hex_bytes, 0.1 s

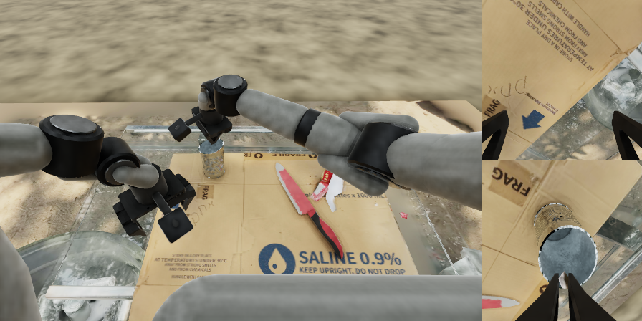R -83 442 510, -8 98 16, -55 -18 81, 8. L -162 435 257, 0 100 0, -77 0 -64, 89. Base. Camera 586, -1 72 69, 100 1 0

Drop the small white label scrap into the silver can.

80B81F7FF7F37FC7FFFFF800800800800800800000800800800
